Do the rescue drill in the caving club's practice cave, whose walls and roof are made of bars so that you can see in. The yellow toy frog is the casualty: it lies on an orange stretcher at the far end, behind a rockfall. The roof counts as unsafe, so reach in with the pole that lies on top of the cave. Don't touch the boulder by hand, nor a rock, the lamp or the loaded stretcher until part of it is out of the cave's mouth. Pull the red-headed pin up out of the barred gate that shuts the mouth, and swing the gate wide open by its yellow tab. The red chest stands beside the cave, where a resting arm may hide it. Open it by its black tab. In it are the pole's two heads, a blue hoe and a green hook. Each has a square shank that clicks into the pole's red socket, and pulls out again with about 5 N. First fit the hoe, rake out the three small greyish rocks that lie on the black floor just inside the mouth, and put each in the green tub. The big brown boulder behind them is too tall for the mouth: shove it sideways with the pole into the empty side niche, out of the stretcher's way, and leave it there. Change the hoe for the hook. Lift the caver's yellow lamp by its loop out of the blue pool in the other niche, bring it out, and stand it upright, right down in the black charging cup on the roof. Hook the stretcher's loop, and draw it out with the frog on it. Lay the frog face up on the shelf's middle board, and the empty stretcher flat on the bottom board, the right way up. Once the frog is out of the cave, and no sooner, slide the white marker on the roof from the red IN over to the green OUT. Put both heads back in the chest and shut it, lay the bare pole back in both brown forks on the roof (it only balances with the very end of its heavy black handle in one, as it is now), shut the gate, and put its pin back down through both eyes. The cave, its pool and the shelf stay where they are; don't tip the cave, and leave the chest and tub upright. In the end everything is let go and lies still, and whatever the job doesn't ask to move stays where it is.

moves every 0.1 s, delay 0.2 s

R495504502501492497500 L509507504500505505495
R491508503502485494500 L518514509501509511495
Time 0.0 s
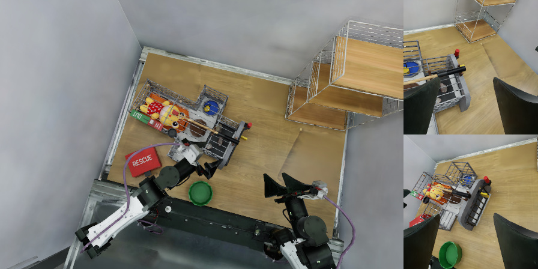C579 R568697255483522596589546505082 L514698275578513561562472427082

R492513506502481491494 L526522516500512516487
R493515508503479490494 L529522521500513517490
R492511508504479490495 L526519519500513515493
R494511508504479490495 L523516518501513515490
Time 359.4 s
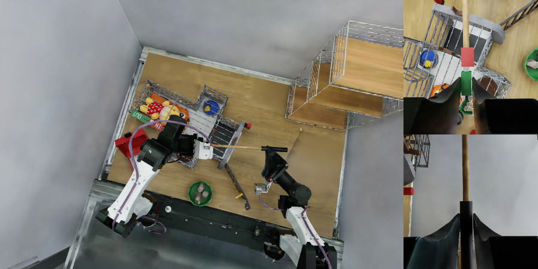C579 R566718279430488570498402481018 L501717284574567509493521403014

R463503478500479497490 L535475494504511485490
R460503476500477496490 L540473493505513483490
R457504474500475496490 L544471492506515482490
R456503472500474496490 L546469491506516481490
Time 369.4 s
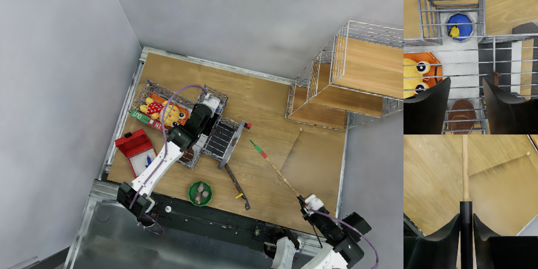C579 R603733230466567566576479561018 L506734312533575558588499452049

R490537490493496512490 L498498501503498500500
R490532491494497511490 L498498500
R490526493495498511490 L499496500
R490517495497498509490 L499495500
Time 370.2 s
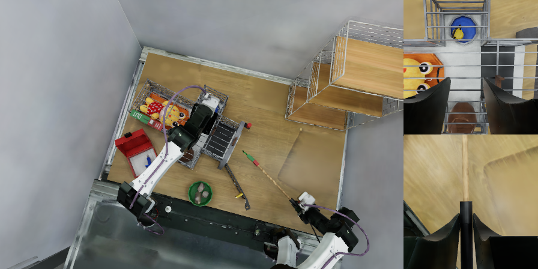C579 R603752226457572554574494567018 L506734313530573561589501454049

R492510496498499507490 L498496499
R491510496498499508490 L498496499
R491510496498499508490 L498496499
R490508496498499508490 L498496499
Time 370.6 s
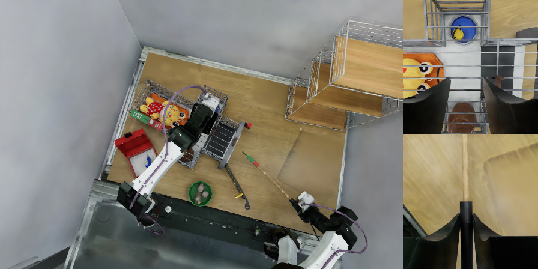C579 R605755226457573553573494568018 L506734313530573561589501454049

R489505496498500508490 L498496499
R487502496498500508490 L498496499
R486501496499500509490 L499496499
R485501496498500509490 L500498500
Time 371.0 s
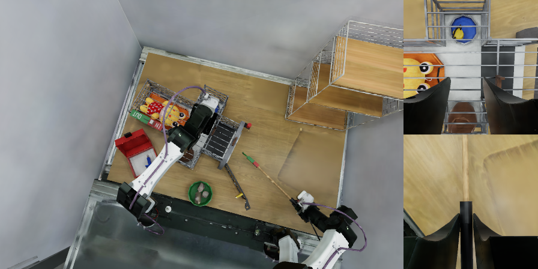C579 R606758226457574552573494569018 L506734313530573561589501455049

R485500496498501509490
R484500496498501509490
R484500495498501510490
R484500495498501510490
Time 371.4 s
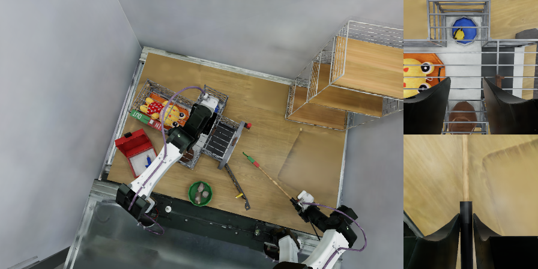C579 R606758226458574552572493569018 L505733313531572562589501455049

R484500495498501510490
R483500495498500510490
R483500495498501510490
R483500495498501510490
R483500495498501510490
R484500495498500510490
R484500495498501510490
R484500496499501510490
R484499496499501509490
R485499496499500509490
R486498497499501509490
R486498497499501509490
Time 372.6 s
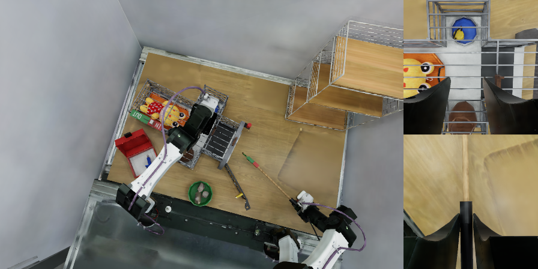C579 R606758226457574552572494569018 L505733313531572562589501455049

R486498497499501509490
R486498497499500509490
R486498497499500509490
R487498497499501508490
R488497498500501507490
R488497499500501507490
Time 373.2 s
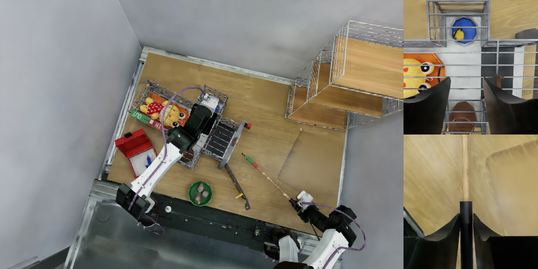C579 R605759225456574551573496569018 L505733313531572562589501455049

R488497499500500507490
R489497499500500507490
R489497499500501507490
R489497499500501507490
R489497499500501507490
R489497499500500507490
R489497499500500507490
R489497499500500507490
R489497499500501507490
R489497499500501507490
R490497499501501506490
R491497500501501506490
R491497500501501505490
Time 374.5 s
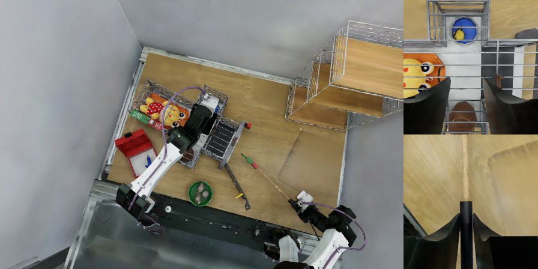C579 R605759225455574550573497569018 L505733313531572562589501455049

R491497500501501505490
R491497500501501505490
R492497501501500505490
R492497501501500505490
R492497500501500505490
R492497500501501505490
R492497501501501505490
R492497501501501505490
R492497501501501505490
R492497501502501505490
R492497501502501505490
R492497501502500505490
R492497501501501505490
R492497501501501505490
R492497501501501505490
R492497501501500505490
R492497501501500505490
R493497500501501504490
R494498500501501504490
R494498500501501504490
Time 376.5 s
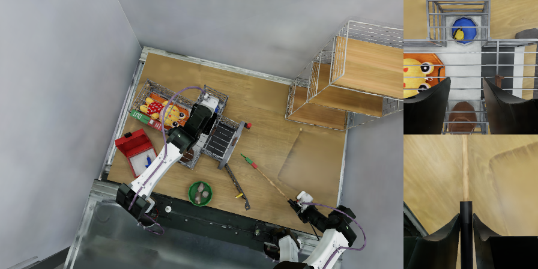C579 R604758225454573550573498569018 L505733313531572562589501455049

R494498501501500504490
R494498500501500504490
R494498500501500504490
R494498500501500503490
R495498501501500503490
R495498501501500503490
R495498501501500503490
R495498501501501503490
R495498501501501503490
R496498500501501503490
R496499500
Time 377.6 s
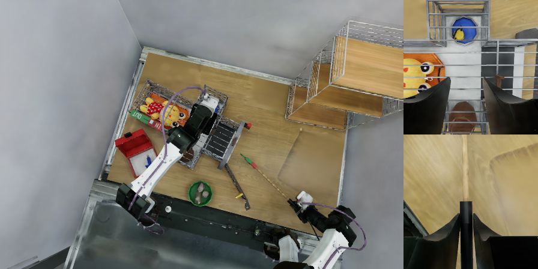C579 R604758225454573550573499569018 L505733313531572562589501455049

R496499500
R496499500
R496499500
R490499504501503504490
R484499507501506505490
R478499511501507506490
R475498514502507505490
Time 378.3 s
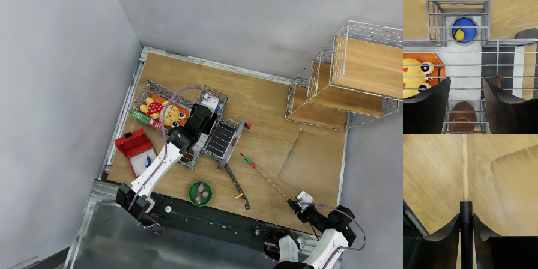C579 R602758225452572551574501568018 L505733313531572562589501455049

R477497516502507504490
R479498516501507504490
R482498516501507503490
R485499517501507503490
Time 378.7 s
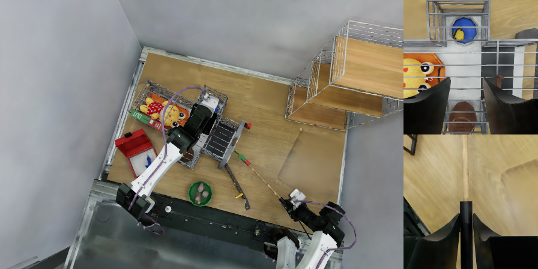C579 R593759226451570552575504566018 L505733313531572562589501455049

R487499518502508502490
R490499520502508500490
R490498522502509500490
R492497524503509499490
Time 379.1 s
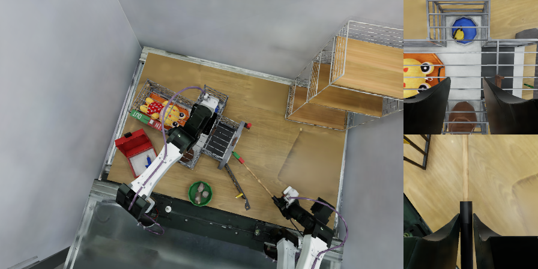C579 R585759228448569551576509564018 L505733313531572562589501455049

R492497527503510500490
R492496530504511500490
R490494533505512500490
R488492536506512501490
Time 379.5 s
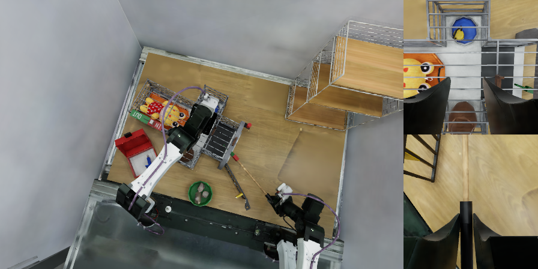C579 R579760231447568551577514562018 L505733313531572562589501455049

R486491539507513502490
R484489541507513503490
R483489542507513503490
R482488543508513503490
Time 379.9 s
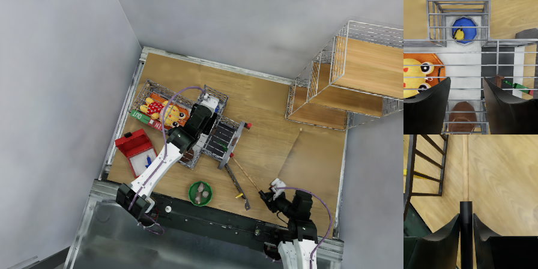C579 R571761234446567551578519559018 L505733313531572562589501455049

R483487544508513503490
R483486545509512503490
R484481546511512503490
R484478549513512502490
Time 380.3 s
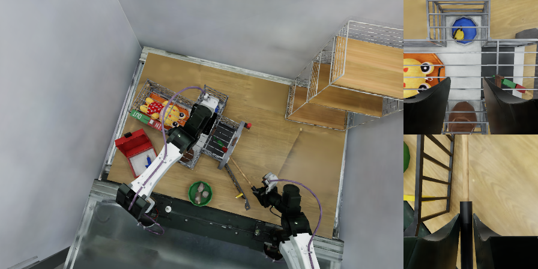C579 R564762238445568549580525555018 L505733313531572562589501455049

R485474551514511502490
R485470553516511503490
R485468555516511503490
R484467555517511503490
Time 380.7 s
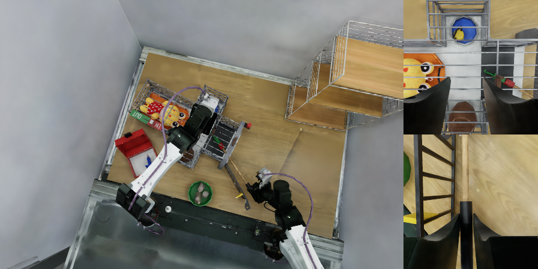C579 R558765242446570548582529550018 L505733313531572562589501455049

R483469553516510503490
R483470552515509503490
R484471551515509503490
R485471550516508503490
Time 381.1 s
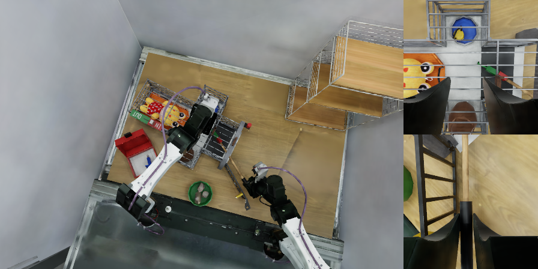C579 R554765248448570549583530547018 L505733313531572562589501455049

R487471549516507503490
R489472548517506503490
R492474543515506502490
R494477538515505501490
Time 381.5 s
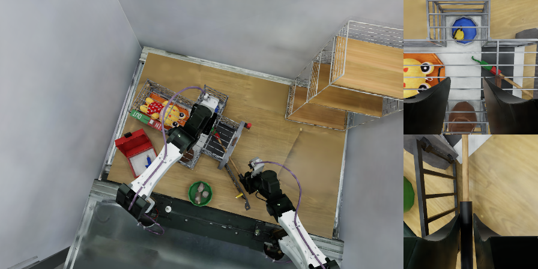C579 R550766253449570549584531544018 L505733313531572562589501455049

R495479533513505501490
R495480531513504501490
R496481531512504500490
R496483530512504500490
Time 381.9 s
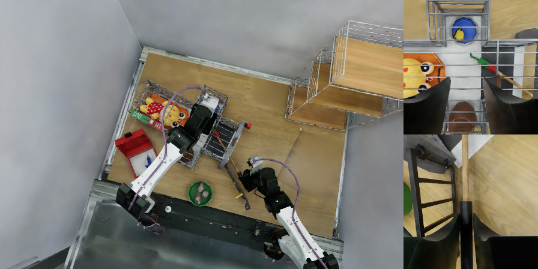C579 R550767255449571549585531543018 L505733313531572562589501455049

R496482529512504500490
R497482527512504500490
R498481527512504500490
R498481527512504500490
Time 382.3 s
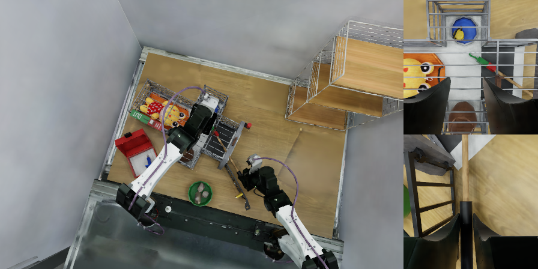C579 R549768255449571549585531543018 L505733313531572562589501455049

R498481526512504500490
R498481526512504500490
R498481526512504500490
R498481526512504500490
R498481526512504500490
R498481526511504500490
R497482524510503501490
R497485518509502502490
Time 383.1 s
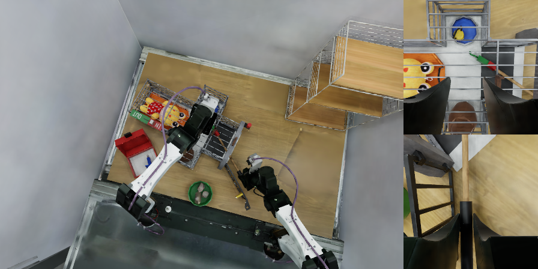C579 R549767256450571550585530543018 L505733313531572562589501455049

R497490512506501502490
R498492509505501502490
R498493508505501502490
R498493508505501502490
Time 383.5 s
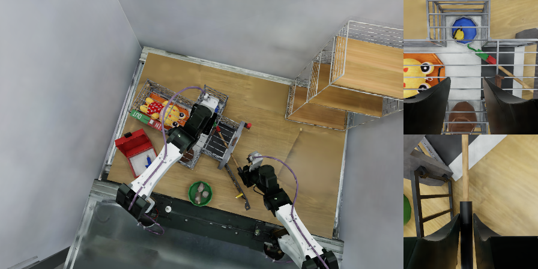C579 R549765260452569554586527542018 L505733313531572562589501455049

R498493508505501502490
R498493508505501502490
R498493508505500501490
R498494507504500501490
R499495505503500501490
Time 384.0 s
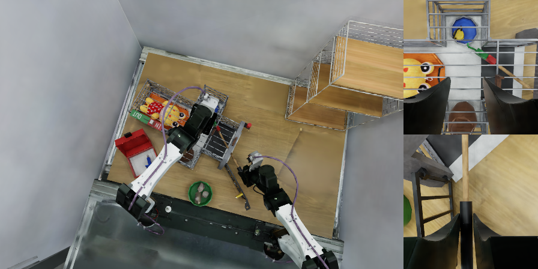C579 R549765260452568555586527542018 L505733313531572562589501455049

R499495505503500501490
R499495505503500501490
R499495505503500501490
R499495505503500501490
R499496505503500501490
R499496504
R499497503
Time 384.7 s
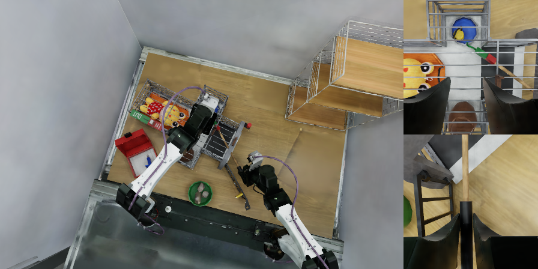C579 R549764261451567556586527543018 L505733313531572562589501455049

R500498502
hold
hold
hold
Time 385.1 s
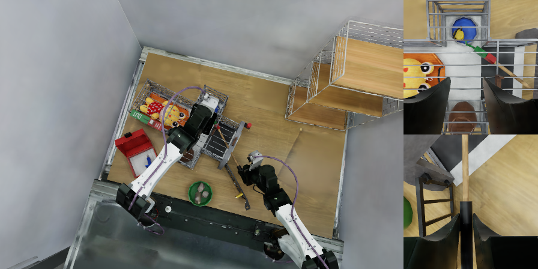C579 R549763262451566557586527543018 L505733313531572562589501455049

hold
R499498504502501500490
R498496508502502500490
R497497511502502500490
R495499513502503500490
R493500514
R492500513
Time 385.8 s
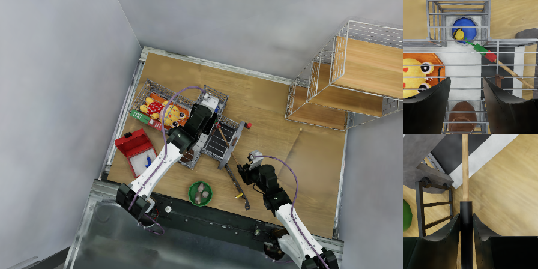C579 R549763263452566558587526543018 L505733313531572562589501455049

R492499513
R493498514
R493497514
R492497514
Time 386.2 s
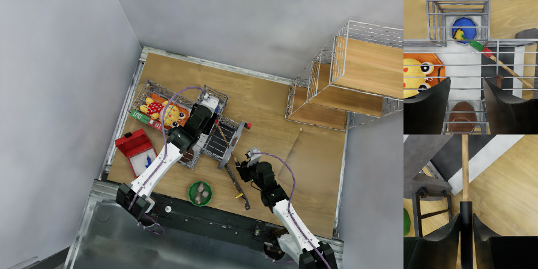C579 R547764266453566559587526542018 L505733313531572562589501455049

R493496514
R493496513
R494497510
R494499508499500500490
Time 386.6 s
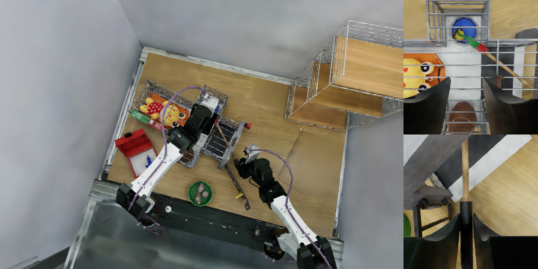C579 R545764270452565559587526542018 L505733313531572562589501455049

R493501507
R493502506
R495503502
R497502501
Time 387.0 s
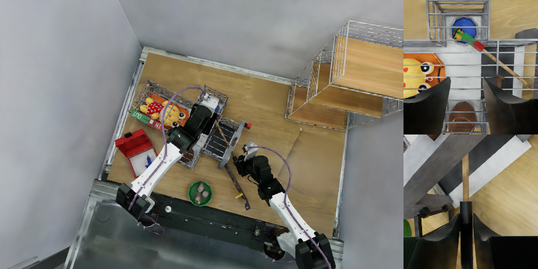C579 R544764273452565559587526542018 L505733313531572562589501455049

R498500501
R498499501
R498499501
R498499501
R498499501
R498499501
R498499501
hold
